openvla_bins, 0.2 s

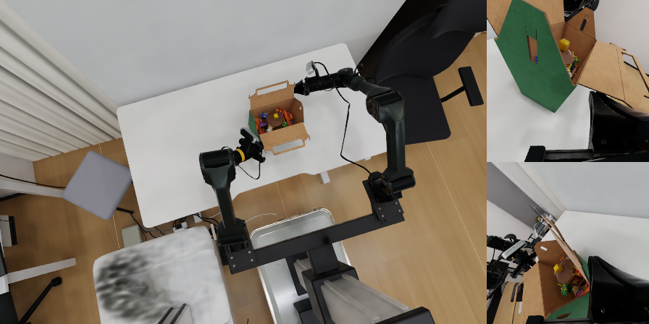R 203 -313 1161, -93 13 34, 19 -61 77, 0. L 87 -75 1153, 74 -35 58, 65 62 -45, 0. Camera 1255, 0 -21 -98

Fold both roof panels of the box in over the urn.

131 136 121 127 128 128 0 128 127 120 128 128 128 0
